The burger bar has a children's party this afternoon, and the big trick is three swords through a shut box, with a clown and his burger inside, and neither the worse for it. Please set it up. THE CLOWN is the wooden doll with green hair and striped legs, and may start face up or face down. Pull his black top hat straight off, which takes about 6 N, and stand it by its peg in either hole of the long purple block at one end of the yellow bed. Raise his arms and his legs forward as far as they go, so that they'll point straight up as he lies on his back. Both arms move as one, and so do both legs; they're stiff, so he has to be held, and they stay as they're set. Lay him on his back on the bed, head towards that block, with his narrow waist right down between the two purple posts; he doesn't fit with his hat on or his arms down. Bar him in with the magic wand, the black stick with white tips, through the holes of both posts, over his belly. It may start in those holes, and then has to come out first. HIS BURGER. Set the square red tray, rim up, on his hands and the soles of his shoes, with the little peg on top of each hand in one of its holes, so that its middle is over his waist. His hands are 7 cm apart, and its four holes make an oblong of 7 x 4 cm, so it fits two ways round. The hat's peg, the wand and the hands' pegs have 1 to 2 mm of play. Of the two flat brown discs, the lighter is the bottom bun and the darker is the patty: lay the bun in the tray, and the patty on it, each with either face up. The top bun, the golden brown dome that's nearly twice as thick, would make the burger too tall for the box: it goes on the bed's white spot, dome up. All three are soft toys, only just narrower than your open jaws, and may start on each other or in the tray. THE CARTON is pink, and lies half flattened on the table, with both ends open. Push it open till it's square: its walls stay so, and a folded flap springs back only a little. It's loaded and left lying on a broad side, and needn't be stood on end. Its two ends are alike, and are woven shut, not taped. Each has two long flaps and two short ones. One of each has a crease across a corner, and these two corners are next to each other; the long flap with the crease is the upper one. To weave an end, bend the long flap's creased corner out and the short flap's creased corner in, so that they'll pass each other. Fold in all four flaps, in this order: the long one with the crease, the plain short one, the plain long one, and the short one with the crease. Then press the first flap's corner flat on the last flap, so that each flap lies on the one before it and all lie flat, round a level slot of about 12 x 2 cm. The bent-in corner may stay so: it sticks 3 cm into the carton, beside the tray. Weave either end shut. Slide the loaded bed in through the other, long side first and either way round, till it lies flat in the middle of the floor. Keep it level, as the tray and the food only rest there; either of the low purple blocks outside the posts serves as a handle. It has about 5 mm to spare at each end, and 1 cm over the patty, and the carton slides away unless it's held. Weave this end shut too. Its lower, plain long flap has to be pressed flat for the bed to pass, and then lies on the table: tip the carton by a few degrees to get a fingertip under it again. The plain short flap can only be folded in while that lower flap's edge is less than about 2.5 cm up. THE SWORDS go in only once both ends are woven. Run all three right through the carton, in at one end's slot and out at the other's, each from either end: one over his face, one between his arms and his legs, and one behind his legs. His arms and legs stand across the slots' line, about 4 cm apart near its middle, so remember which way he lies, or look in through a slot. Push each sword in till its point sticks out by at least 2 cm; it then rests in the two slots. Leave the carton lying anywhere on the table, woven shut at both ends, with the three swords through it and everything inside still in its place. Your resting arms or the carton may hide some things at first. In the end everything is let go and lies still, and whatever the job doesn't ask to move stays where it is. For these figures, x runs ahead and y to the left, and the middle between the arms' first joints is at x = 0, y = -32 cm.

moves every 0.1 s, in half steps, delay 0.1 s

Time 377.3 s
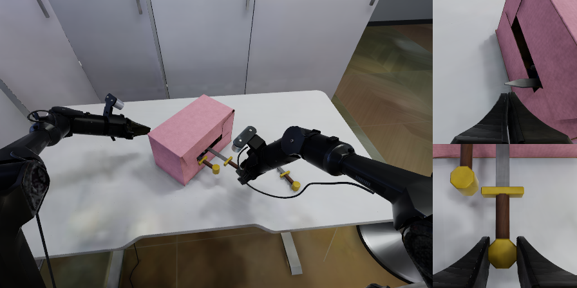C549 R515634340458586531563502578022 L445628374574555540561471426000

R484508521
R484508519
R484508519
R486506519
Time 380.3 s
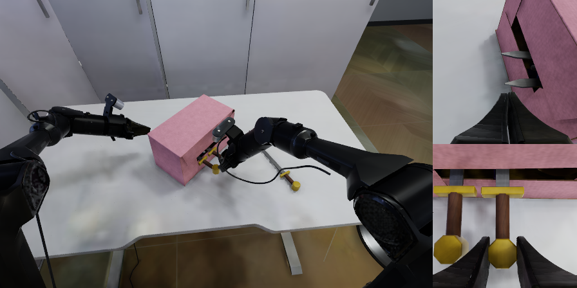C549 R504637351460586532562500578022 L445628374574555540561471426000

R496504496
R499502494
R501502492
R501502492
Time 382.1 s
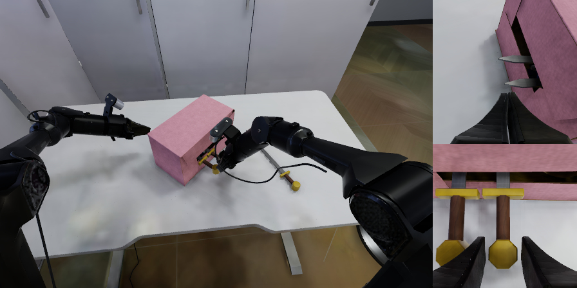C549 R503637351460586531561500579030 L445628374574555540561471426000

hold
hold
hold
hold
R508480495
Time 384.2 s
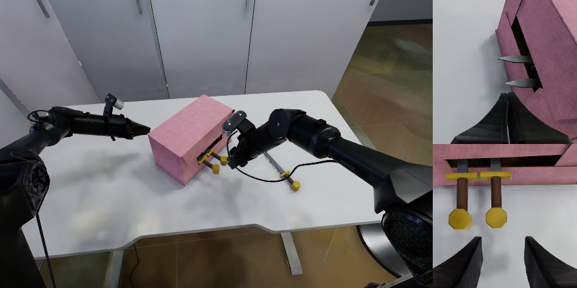C549 R513628346462587532566501576038 L445628374574555540561471426000

R646504458498532498500
R652504461500532498500
R648502458500532498500
R632504459498528500500
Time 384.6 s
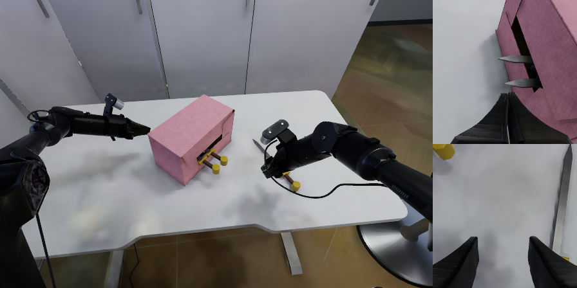C549 R538629339471588537579500562041 L445628374574555540561471426000

R616504460498526500500
R587502469498518502500
R564500477500514502500
R531500489500506502500
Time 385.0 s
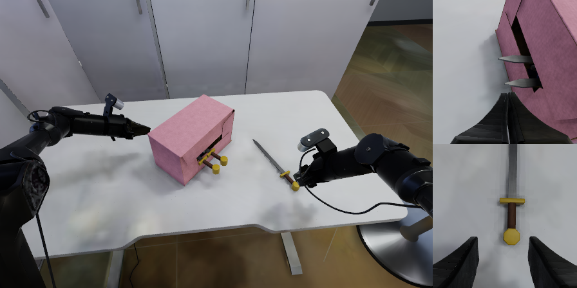C549 R560630332478589540587499549041 L445628374574555540561471426000

R508500495
R498500500
R494498501
R494498501
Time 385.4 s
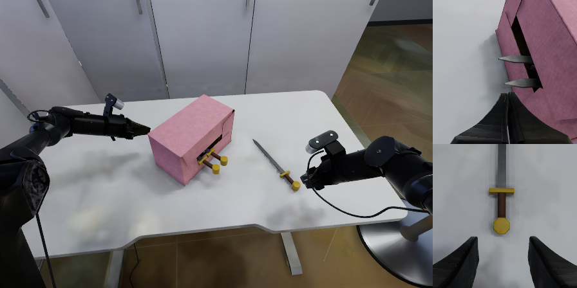C549 R561630332479589541588499548041 L445628374574555540561471426000

R494498501
R496498502
hold
hold
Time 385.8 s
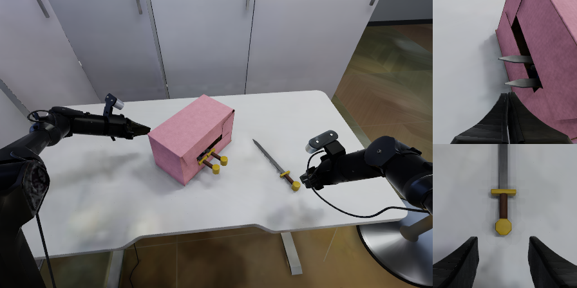C549 R561630332478589541588500548041 L445628374574555540561471426000

hold
hold
R500522504
R499542506
R499562508
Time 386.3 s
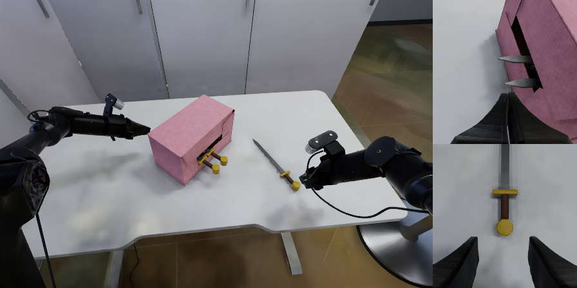C549 R560631332477588541588500548041 L445628374574555540561471426000

R499570512
R497562514
R497554514
R495544516
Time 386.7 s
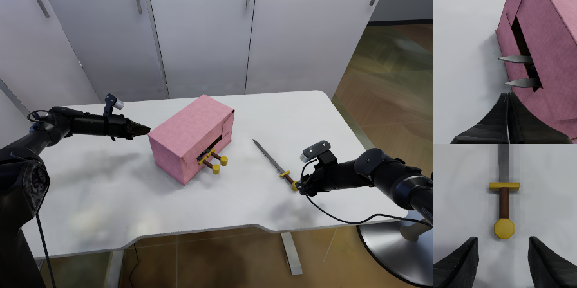C549 R560640333477589540588501548041 L445628374574555540561471426000

R495538516
R495534514
R497530512
R497526510
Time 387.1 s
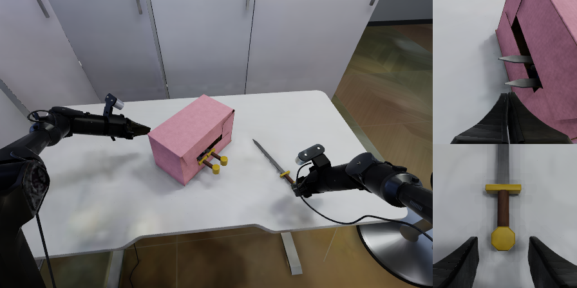C549 R559645335477588541588501548041 L445628374574555540561471426000

R497524510
R495524508
R495524508
R498522506
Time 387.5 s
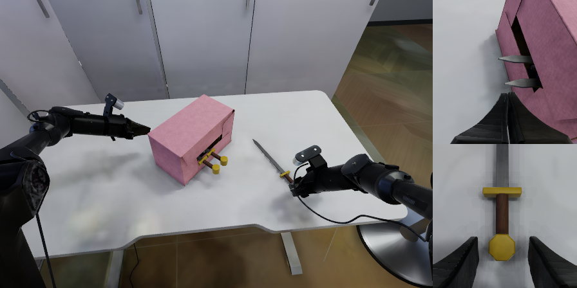C549 R559648336477588541588501548041 L445628374574555540561471426000

R498518504
R500512502
R500510500
R500510498
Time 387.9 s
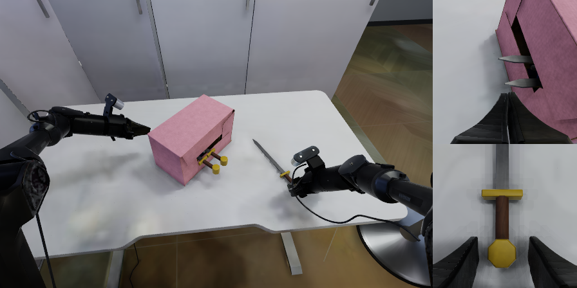C549 R558649337477588541588501548041 L445628374574555540561471426000

R500510498
R500510498
R500506500
R500504500
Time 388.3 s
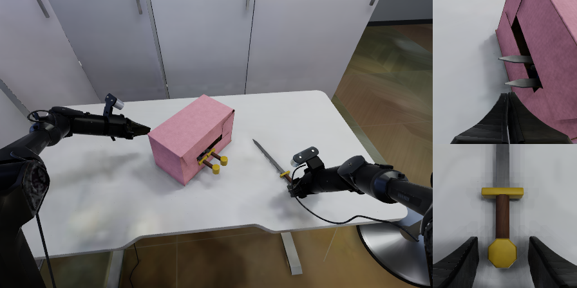C549 R558650337477588541588500548041 L445628374574555540561471426000

hold
R502502500500500500460
R500500500500500500460
R500500500500500500473
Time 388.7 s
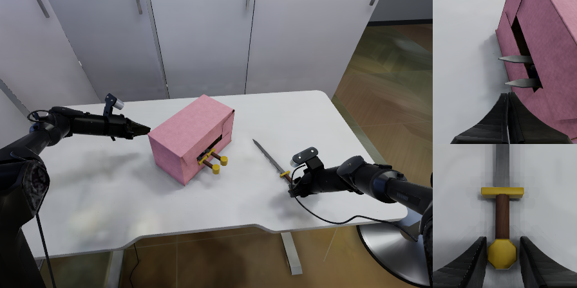C549 R558651337478588541588500548022 L445628374574555540561471426000

R500500500500500500479
R500500500500502500479
R500500500500500500479
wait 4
R500474500
R500448500
R485430493502484500490
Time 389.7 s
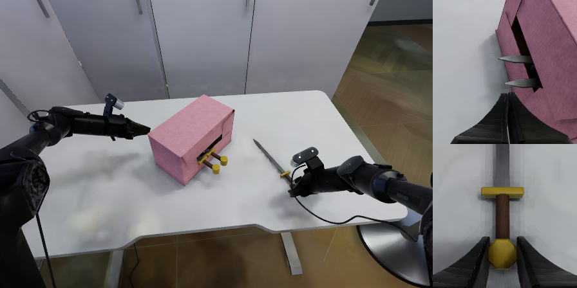C549 R558650337478589541588500547022 L445628374574555540561471426000

R469420489504468502490
R451434482506452502490
R442446475506442502490
R448460478508446503490
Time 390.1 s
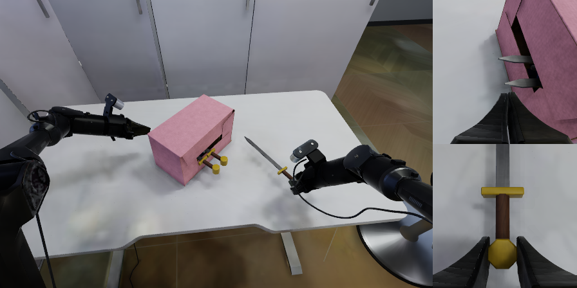C549 R554641334471588537579501561022 L445628374574555540561471426000

R453464484508456503490
R470470493506472502490
R482474500506486502490
R490478503506494502490
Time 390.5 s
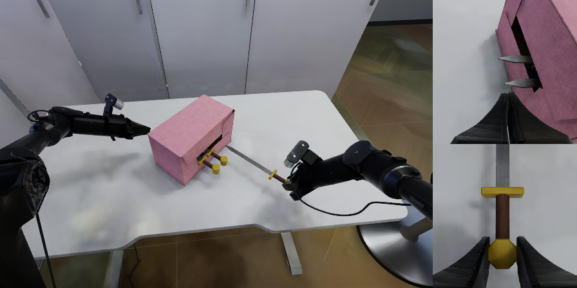C549 R548638331463588530565501576022 L445628374574555540561471426000

R494480505506496502490
R494482505506496502490
R494482503
R496484504
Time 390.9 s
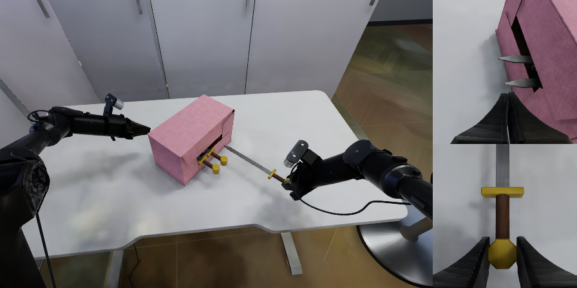C549 R547637331462587531563500577022 L445628374574555540561471426000

R498488502
R498494502
hold
hold
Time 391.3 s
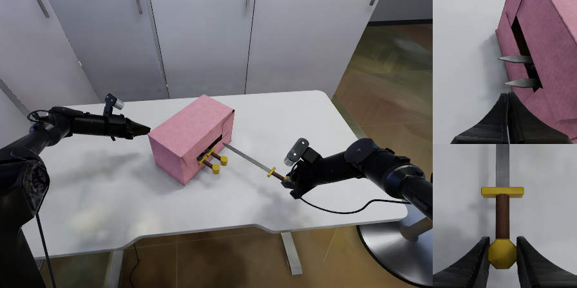C549 R547636331461587532563500578022 L445628374574555540561471426000

hold
R493498507
R485496513
R476498520
R474504522
R468510527
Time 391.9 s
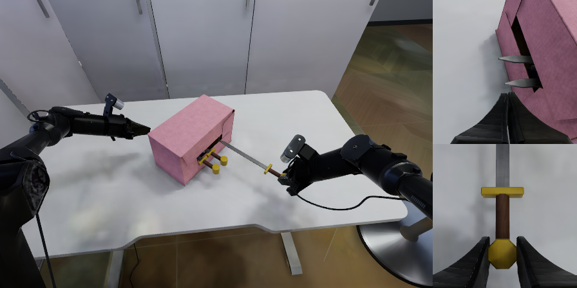C549 R544634333460586532562500579022 L445628374574555540561471426000

R465510537
R460510545
R458510547
R458510547500502498490
